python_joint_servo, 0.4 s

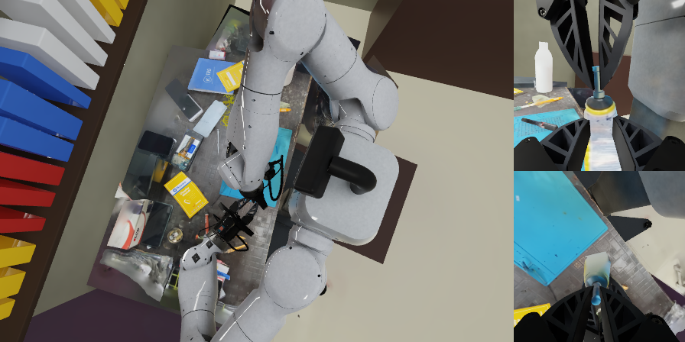R joints 43 -89 -33 -124 -12 -32 20, 164 77 218, -16 14 -98, -83 52 21, 8. L joints 19 -19 36 -106 -59 -39 -57, 154 82 172, -32 -94 -11, -94 31 13, 26. Camera 126 130 1091, 6 -15 -99, -92 -40 0
right.servo_j([0.752, -1.549, -0.581, -2.172, -0.203, -0.552, 0.357])
right.gripper.move(0.008)
left.servo_j([0.336, -0.339, 0.625, -1.847, -1.027, -0.682, -0.987])
left.gripper.move(0.026)

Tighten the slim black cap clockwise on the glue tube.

right.servo_j([0.798, -1.584, -0.603, -2.173, 0.124, -0.423, 0.453])
right.gripper.move(0.000)
left.servo_j([0.336, -0.339, 0.625, -1.848, -1.027, -0.683, -0.987])
left.gripper.move(0.000)
